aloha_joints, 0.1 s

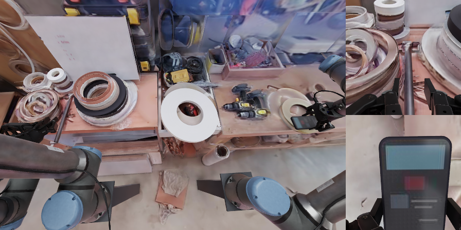R joints -131 -133 -72 115 -90 47, 317 -809 99, 0 -1 -100, 100 0 0, 80. L joints -5 -94 -158 -14 30 84, 383 578 146, 87 -3 -50, -4 -100 0, 34. Camera 72 1 808, 42 -5 -91, -6 -100 3
[-0.081, -1.640, -2.750, -0.239, 0.519, 1.461, 0.39, -2.293, -2.315, -1.263, 2.007, -1.569, 0.825, 0.92]

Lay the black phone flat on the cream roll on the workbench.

[-0.081, -1.637, -2.750, -0.243, 0.520, 1.463, 0.39, -2.374, -2.436, -1.064, 1.927, -1.568, 0.744, 0.46]
